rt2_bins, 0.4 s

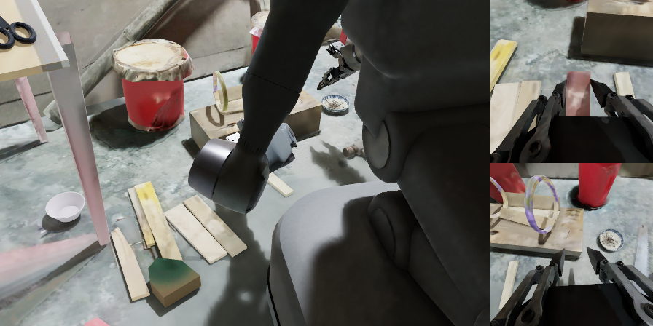R 549 -49 188, 55 27 -79, 44 -90 0, 44. L 345 299 61, 59 26 -76, 42 -91 1, 46. Camera -648 467 921, 75 -16 -64, -21 -98 0

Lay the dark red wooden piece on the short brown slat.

0 128 128 128 128 128 128 142 138 91 126 128 129 133 253
